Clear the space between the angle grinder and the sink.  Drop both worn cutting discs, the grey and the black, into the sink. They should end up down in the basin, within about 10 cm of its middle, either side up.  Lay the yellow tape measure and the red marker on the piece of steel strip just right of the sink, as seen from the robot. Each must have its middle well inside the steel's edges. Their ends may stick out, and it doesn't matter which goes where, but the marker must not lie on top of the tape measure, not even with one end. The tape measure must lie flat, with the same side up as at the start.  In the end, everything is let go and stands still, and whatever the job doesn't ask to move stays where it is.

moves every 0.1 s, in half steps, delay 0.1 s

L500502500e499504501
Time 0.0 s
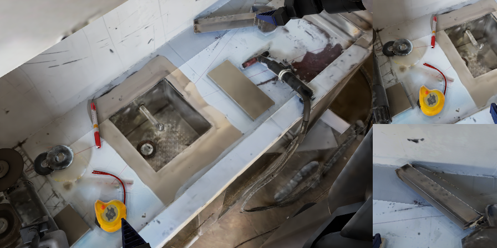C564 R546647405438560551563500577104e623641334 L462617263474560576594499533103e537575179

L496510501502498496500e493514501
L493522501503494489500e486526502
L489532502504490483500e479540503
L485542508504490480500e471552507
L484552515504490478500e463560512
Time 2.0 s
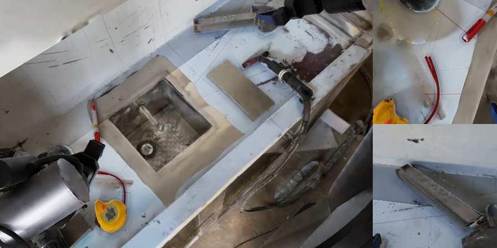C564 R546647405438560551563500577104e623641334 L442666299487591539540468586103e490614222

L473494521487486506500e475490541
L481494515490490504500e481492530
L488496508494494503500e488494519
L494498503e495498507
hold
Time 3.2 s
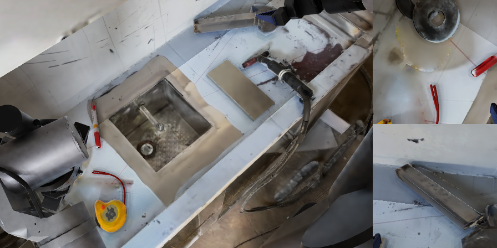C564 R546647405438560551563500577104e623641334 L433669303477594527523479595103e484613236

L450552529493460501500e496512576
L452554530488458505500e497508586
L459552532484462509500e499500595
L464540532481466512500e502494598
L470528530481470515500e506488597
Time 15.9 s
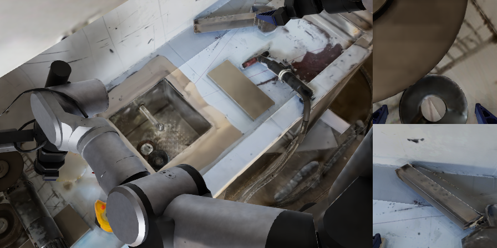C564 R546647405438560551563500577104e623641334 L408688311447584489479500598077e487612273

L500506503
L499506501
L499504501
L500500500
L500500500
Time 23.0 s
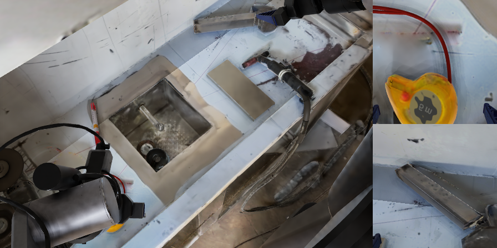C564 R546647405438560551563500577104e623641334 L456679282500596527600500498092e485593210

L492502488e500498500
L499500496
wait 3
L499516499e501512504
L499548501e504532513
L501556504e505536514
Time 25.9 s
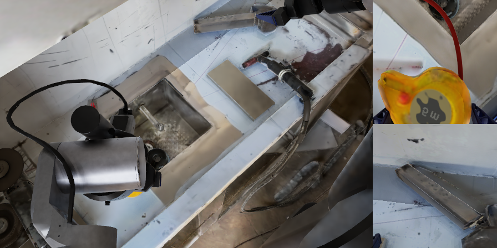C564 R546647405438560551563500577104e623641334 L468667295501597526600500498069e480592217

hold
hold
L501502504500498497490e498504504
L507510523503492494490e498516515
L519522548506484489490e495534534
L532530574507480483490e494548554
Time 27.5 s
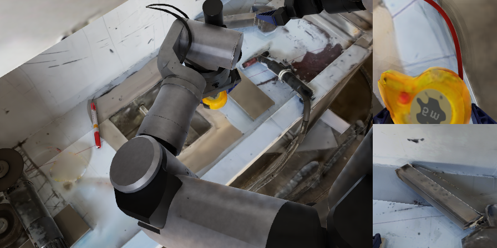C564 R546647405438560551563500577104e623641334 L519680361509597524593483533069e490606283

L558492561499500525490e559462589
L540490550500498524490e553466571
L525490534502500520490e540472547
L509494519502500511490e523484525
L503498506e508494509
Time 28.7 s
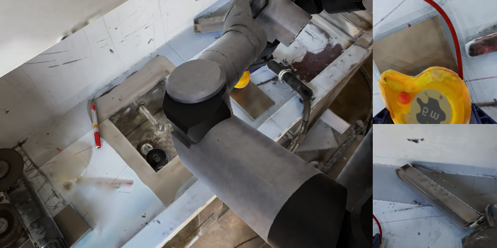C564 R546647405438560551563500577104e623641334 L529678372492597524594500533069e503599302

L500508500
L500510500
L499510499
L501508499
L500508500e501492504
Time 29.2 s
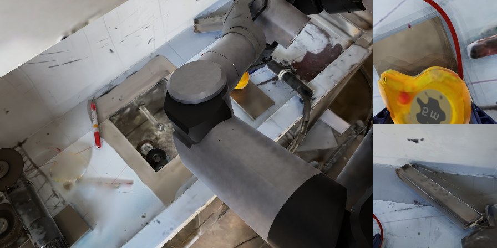C564 R546647405438560551563500577104e623641334 L529680372492597524594500534069e503599302

L500508500e501492504
L496506501500498503490
L497506500
L500506500
L499508501
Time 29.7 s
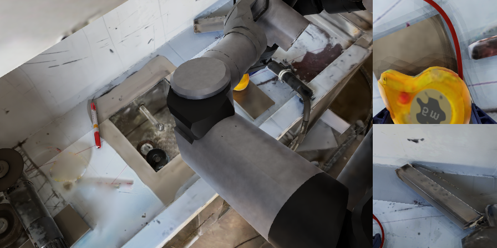C564 R546647405438560551563500577104e623641334 L529682372491597524594500534069e503599302

L500508500
L499508499
L499508499
L500510500
L500510500
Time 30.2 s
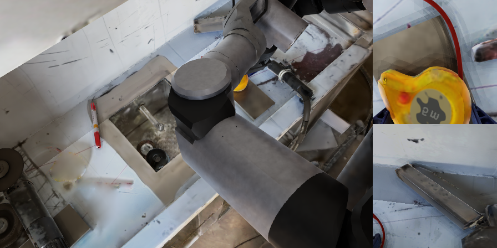C564 R546647405438560551563500577104e623641334 L528683372491597524594500534069e504599302

L500508500e498492504
L499506499e497490503
L500500500
hold
hold
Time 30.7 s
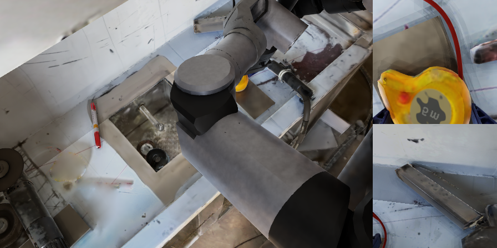C564 R546647405438560551563500577104e623641334 L529684373491597524594500534069e504598303

hold
L500500500500500500517
L500500500500500500517
L500500500500500500513
hold
hold
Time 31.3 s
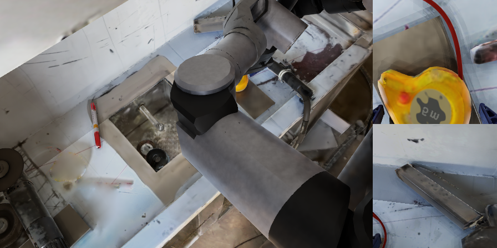C564 R546647405438560551563500577104e623641334 L529684373491597524594500534084e504597303

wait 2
L500464500
L500426500
L464414492
L428424476
L410430468
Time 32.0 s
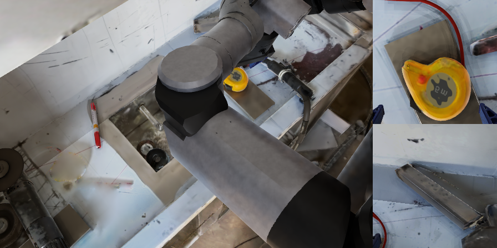C564 R546647405438560551563500577104e623641334 L523671371491597524594500534084e498591301

L419428470
L454458485
L489486499
L506500500
hold
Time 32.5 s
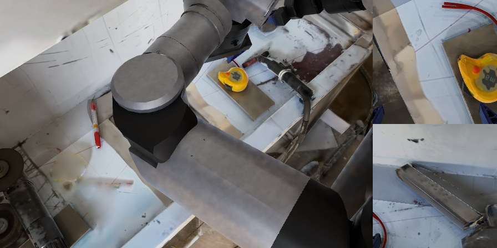C564 R546647405438560551563500577104e623641334 L510660366491597524594500534084e488585293

hold
L497502500e496502496
L487510501503502494500e489508485
L472524501508504488500e479516468
L450534499509504483500e471522453
L435542497512502484500e468526443
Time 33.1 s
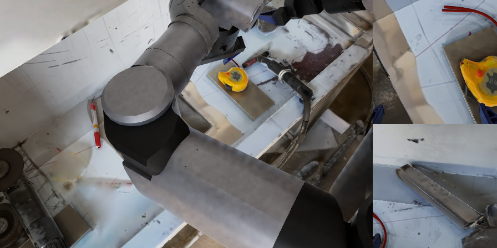C564 R546647405438560551563500577104e623641334 L507663367498596528595493531084e485587288

L415544493518500487500e467528430
L398546482522500491500e466530420
L377546471523498496500e469526412
L362544458524496503500e475522410
L353540444524494511500e479516408
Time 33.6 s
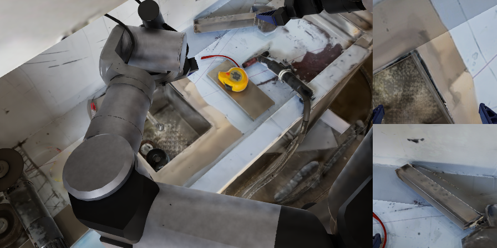C564 R546647405438560551563500577104e623641334 L477675362505587549595481525084e476594268

L352534432520494517500e486510413
L357526425517494522500e490506420
L368518422513494523500e495500429
L393510427509496522500e497498443
L417504441505496517500e499496457
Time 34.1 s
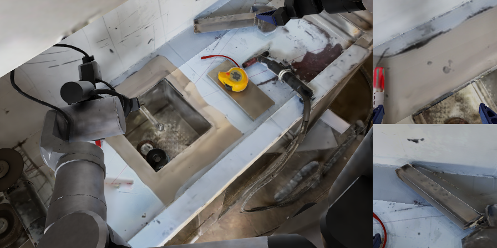C564 R546647405438560551563500577104e623641334 L445680346489579561597494525084e474595250

L452502462502496509500e500498476
L481500485e501500489
L494500497
hold
hold
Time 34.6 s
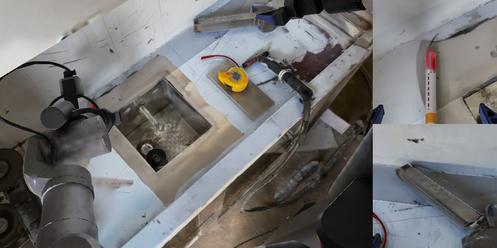C564 R546647405438560551563500577104e623641334 L436680340483577562596500527084e474595245

hold
L499516499e503510503
L499546496e509528510
L500554492e511530512
L498530491e506514503
L496508496
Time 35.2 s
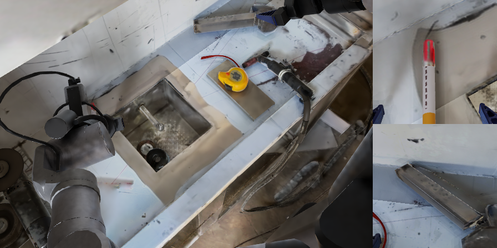C564 R546647405438560551563500577104e623641334 L437687339483577562596499527084e475599246

hold
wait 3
L501500499500500500494
L501502499500500500494
L500502500499500501488
L499500499499500501488
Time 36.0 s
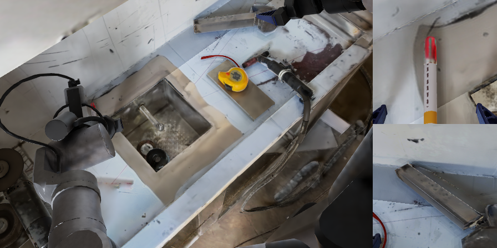C564 R546647405438560551563500577104e623641334 L436688339483577562596500527077e475600246

L501498501500502500488
L501498501500500500488
L497498500500498500488
L500498500501502501488
L500500500500500500488
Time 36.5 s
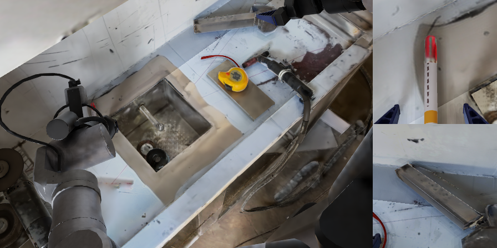C564 R546647405438560551563500577104e623641334 L436688339483577562597500526052e475600246

L500500500500500500488
L500500500500500500488
L500500500500500500488
L500500500500500500488
L500500500500500500488
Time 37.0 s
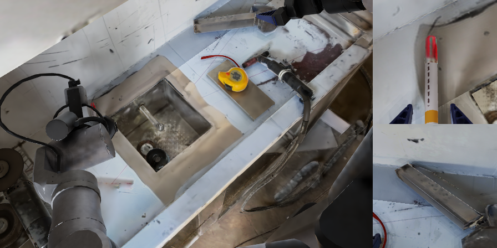C564 R546647405438560551563500577104e623641334 L436688339483577562596500527030e475599246

L500500500500500500488
L500500500500500500488
L500500500500500500488
L500500500500500500491
L500500500500500500493
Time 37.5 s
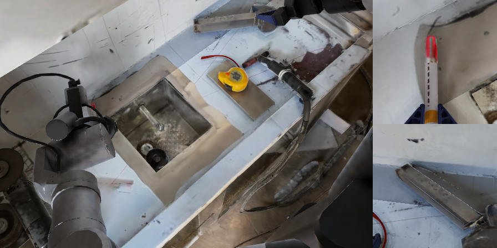C564 R546647405438560551563500577104e623641334 L436688339483577562596500527012e475599246

L500500500500500500495
L500500500500500500495
L500456500500500500504
L500410500
L500432506
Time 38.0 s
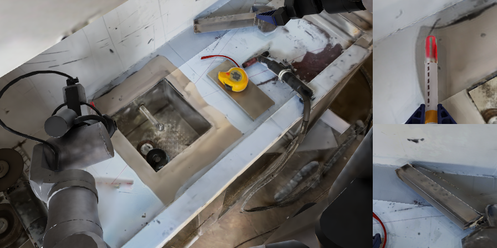C564 R546647405438560551563500577104e623641334 L436679338483577561596500528013e474597245

L504480507
L504504499
hold
hold
L547504528500514497500e501504513
L669506592500548494500e500512548
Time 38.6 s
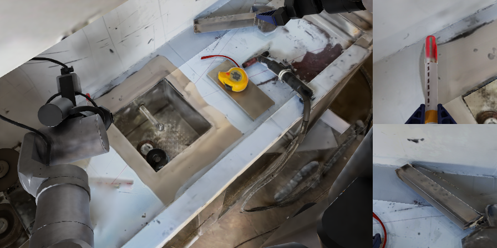C564 R546647405438560551563500577104e623641334 L439677340485577562597500523012e473593246

L818494644502590493500e507514591
L727488594502564496500e505508565
L754478554501572499500e510500574
L835474519501604504500e519494602
L753472512504574499500e516496574
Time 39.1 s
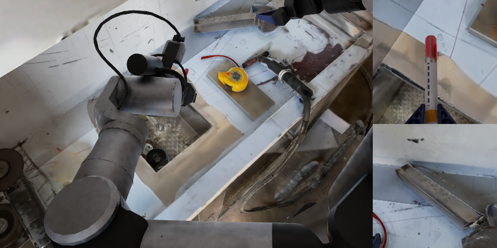C564 R546647405438560551563500577104e623641334 L517674362536576554585497448012e475594262

L663484472501554504500e514490552
L638490462501550507500e514490549
L593486478503530500500e510496529
L509500495
hold
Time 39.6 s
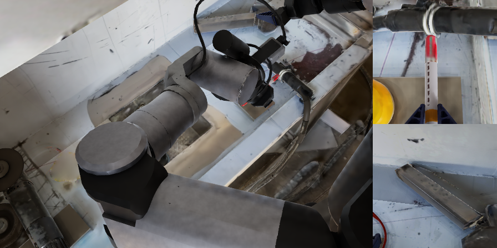C564 R546647405438560551563500577104e623641334 L542671357548576542566500425013e479595275

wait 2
L497522503e506512503
L494564505e515538505
L496576501e520546504
L496544498e511524501
L499510501
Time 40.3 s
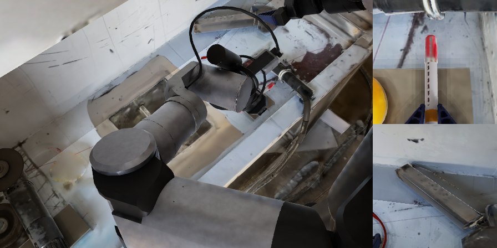C564 R546647405438560551563500577104e623641334 L541682357548577542566500425013e481599275

hold
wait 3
L501502501
L501504501
L500506500
L500508500
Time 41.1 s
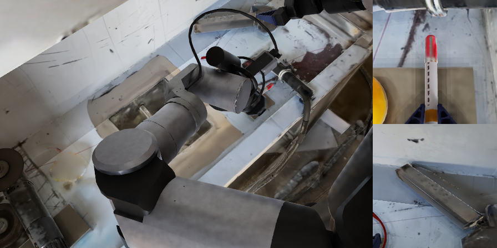C564 R546647405438560551563500577104e623641334 L541683358548577543566500425013e481600275

L500508500
L503506500
L503506500
L500506500
L499504499
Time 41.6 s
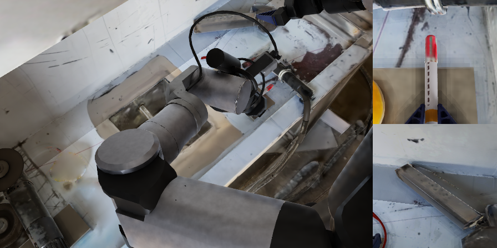C564 R546647405438560551563500577104e623641334 L542684358548577543566500425013e482601276

hold
hold
hold
L500500500499500499524
L500500500499500499524
L499500501500500500515
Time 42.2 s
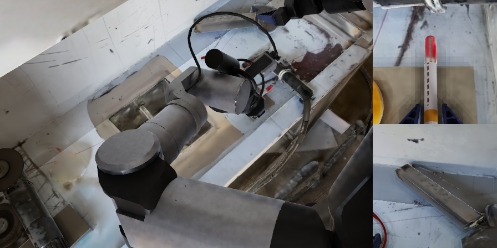C564 R546647405438560551563500577104e623641334 L541685358549577542566499425034e482601276

hold
hold
hold
hold
L500452500
L500402500
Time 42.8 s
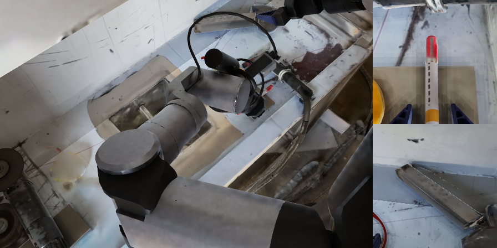C564 R546647405438560551563500577104e623641334 L541683357549577542566499425035e481600275

L501376507
L503380503
L500430503
L500478503
hold
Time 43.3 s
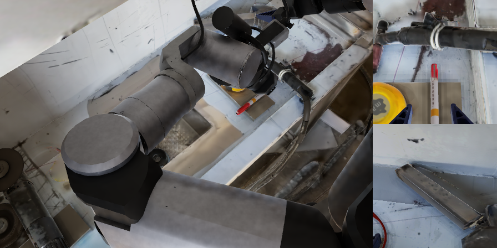C564 R546647405438560551563500577104e623641334 L541660358549576543566499425035e477588274

hold
hold
hold
hold
hold
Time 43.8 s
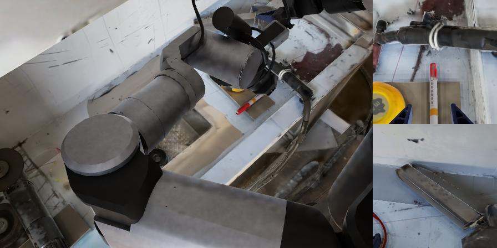C564 R546647405438560551563500577104e623641334 L542660358549576542566499425035e477588274

hold
hold
hold
hold
hold
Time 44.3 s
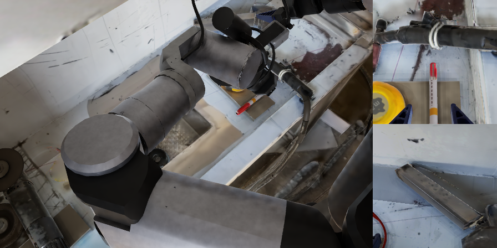C564 R546647405438560551563500577104e623641334 L541660358549576542566499425035e477588274

hold
hold
hold
hold
hold
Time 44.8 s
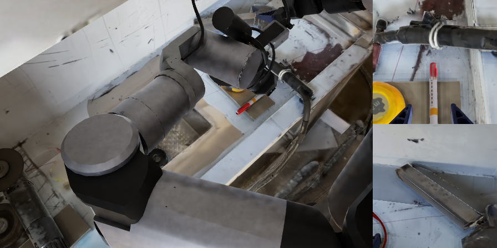C564 R546647405438560551563500577104e623641334 L541660358549576542566499425035e477588274

done
